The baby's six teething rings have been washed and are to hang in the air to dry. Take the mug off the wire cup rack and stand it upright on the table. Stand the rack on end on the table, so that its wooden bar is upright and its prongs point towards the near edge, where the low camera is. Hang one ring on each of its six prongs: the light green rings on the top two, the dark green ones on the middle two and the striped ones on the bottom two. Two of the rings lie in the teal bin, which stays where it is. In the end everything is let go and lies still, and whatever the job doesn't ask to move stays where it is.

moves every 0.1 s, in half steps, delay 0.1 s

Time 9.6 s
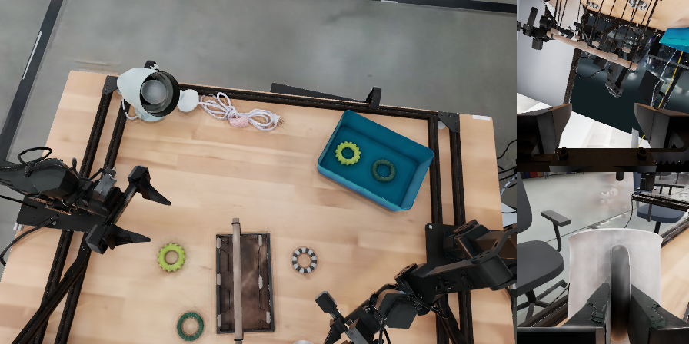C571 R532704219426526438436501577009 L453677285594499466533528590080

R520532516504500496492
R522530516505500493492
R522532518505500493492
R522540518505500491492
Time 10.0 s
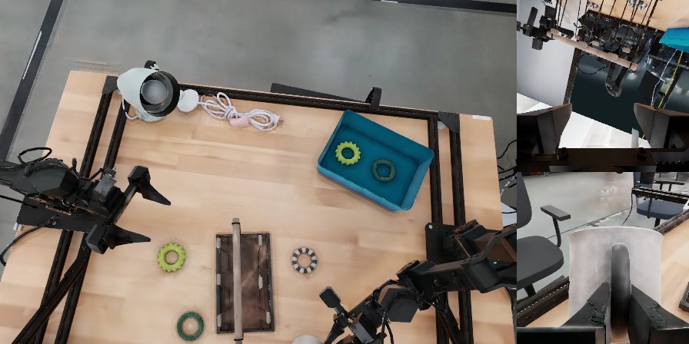C571 R536708222426528438436501577009 L453677285594499466533528590080

R522542518507500491492
R520542516507500491492
R520544514507500489492
R515540510505500491492
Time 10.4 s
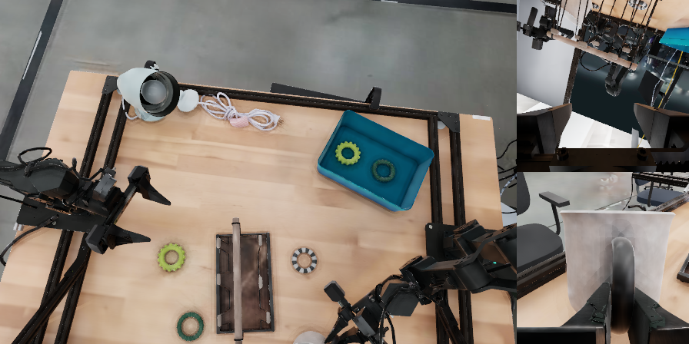C571 R538712224427531439436501577009 L453677285594499466533528590080

R515542510505500491492
R513538509505500491492
R511530507505500491492
R511524505505500493492
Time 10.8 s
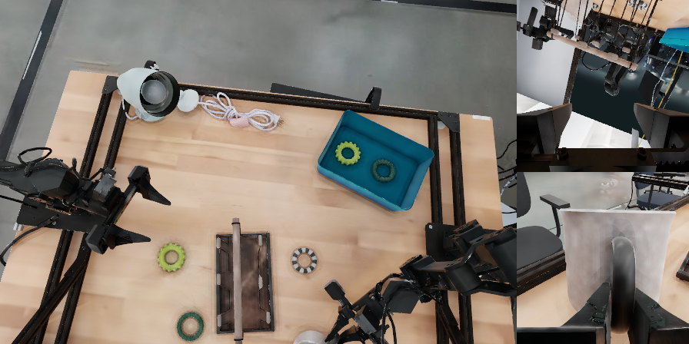C571 R538713225427529439436500577009 L453677285594499466533528590080

R509520505503500494492
R509520505503500494492
R508520503503500494492
R509520505505500493492
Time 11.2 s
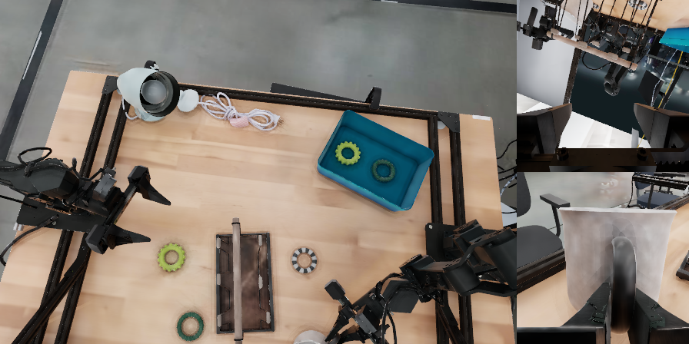C571 R539713225427529439436500577009 L453677285594499466533528590080

R509518505503500492492
R506518503503500494492
R506518503503500494492
R508520503503500494492
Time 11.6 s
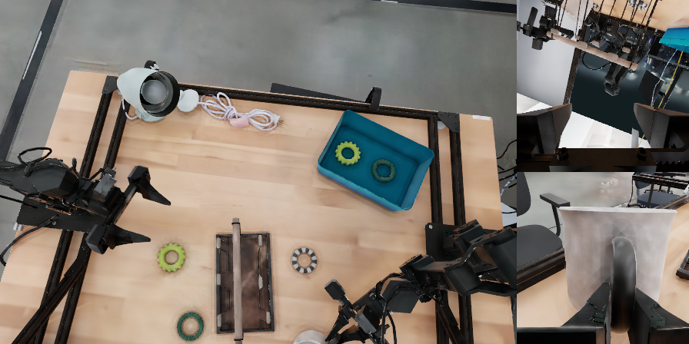C571 R539713225427530439436500577009 L453677285594499466533528590080

R508518503503500494492
R506518503503500494492
R506518503503500494492
R506518503503500494492
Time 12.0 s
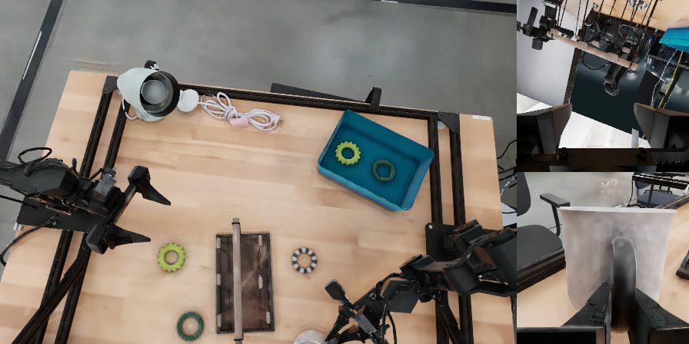C571 R539713225427530439436500577009 L453677285594499466533528590080

R509518505503500494507
R509518505503500494500
R511518507503500494509
R511516505503500494500
R506506503502500498514
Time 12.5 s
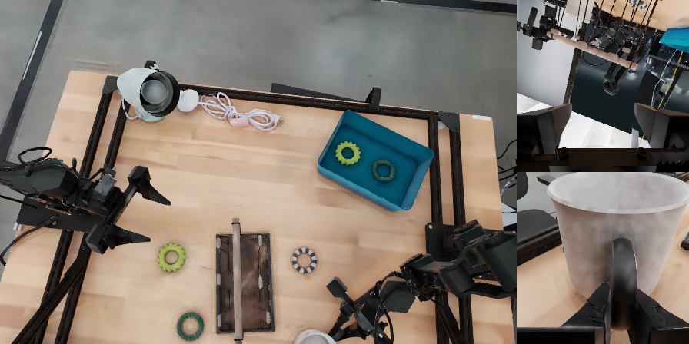C571 R542720227429538440436502577012 L453677285594499466533528590080

R504504504
R504502504500500500496
R504504504500500498490
R504504504
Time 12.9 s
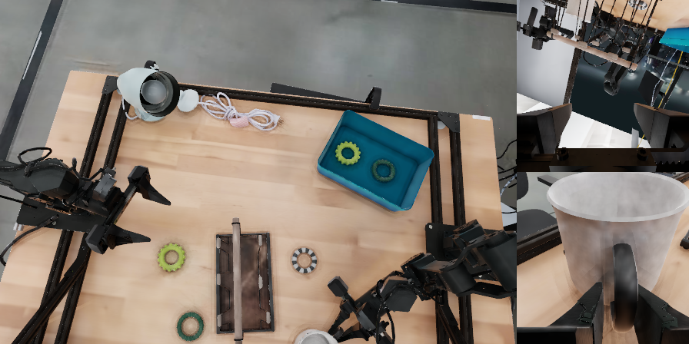C571 R542719227429537440436502577012 L453677285594499466533528590080

R504504504502500498506
R506504501502500500506
R504506502
R504504500
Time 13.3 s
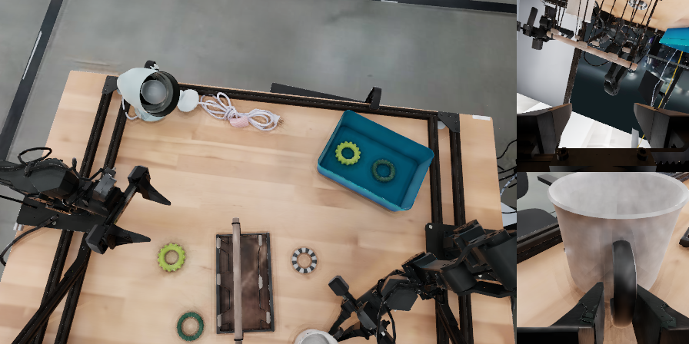C571 R543719227429537440436501577018 L453677285594499466533528590080

R502504502
R502504502
R500504502
hold
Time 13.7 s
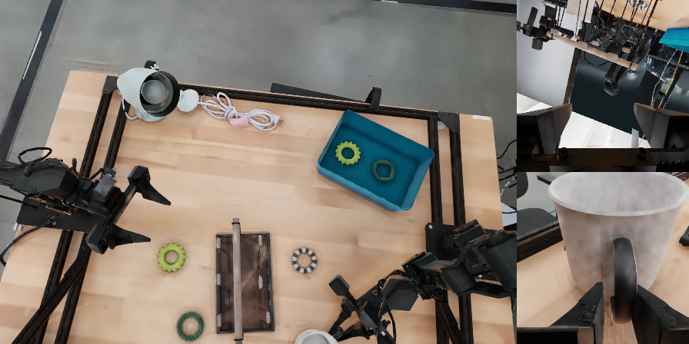C571 R543720227429538441436501577018 L453677285594499466533528590080

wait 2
R500500500500500500505
R500502500500500500505
R498500500500500500516
R500500500500500500513
R500498500500500500508
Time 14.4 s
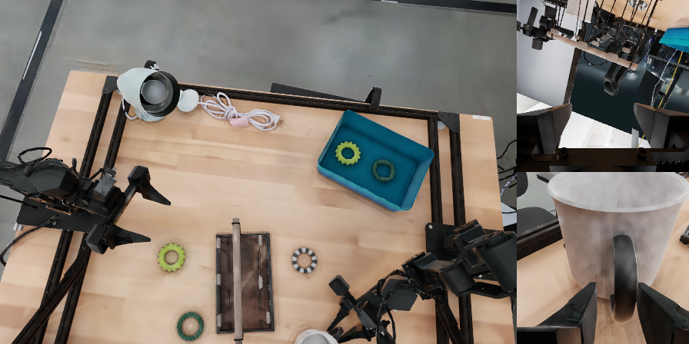C571 R543720227429539441436501577034 L453677285594499466533528590080

hold
hold
hold
R509474507496500504500
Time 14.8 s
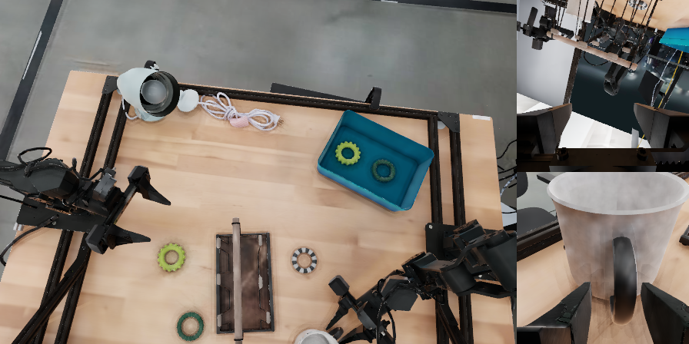C571 R543720227429538441436501577035 L453677285594499466533528590080

R520448516493500509500
R518418518487502514500
R514400513484502518500
R492412517474510505500
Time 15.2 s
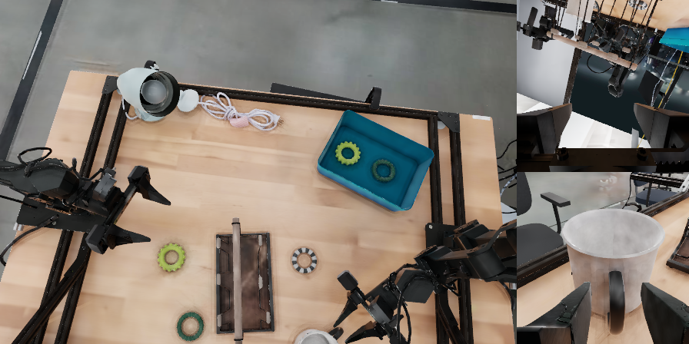C571 R545703231425525439438502578035 L453677285594499466533528590080

R475432527469518492500
R452452536457528475500
R441470543451536463500
R438472552447540462500
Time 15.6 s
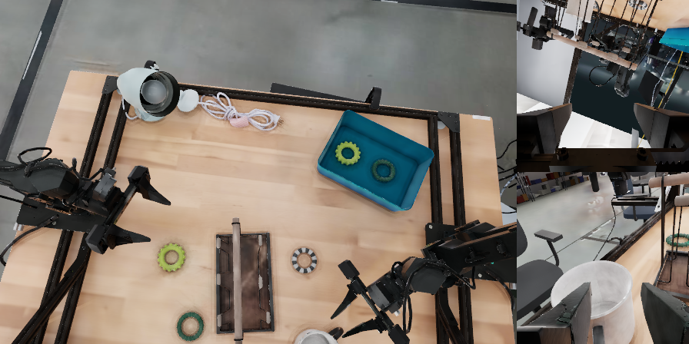C571 R537694237418522447455531584035 L453677285594499466533528590080

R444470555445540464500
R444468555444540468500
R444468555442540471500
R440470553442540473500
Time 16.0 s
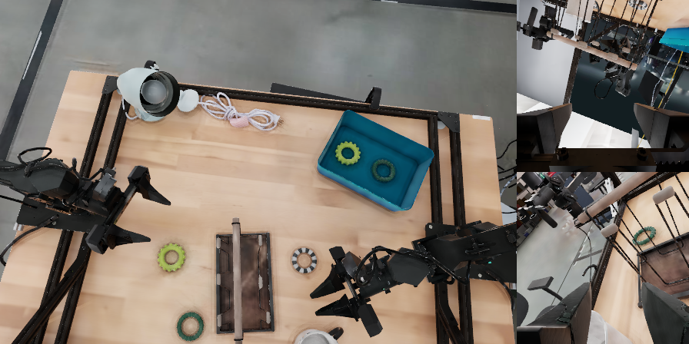C571 R524688250409525467495572569035 L453677285594499466533528590080

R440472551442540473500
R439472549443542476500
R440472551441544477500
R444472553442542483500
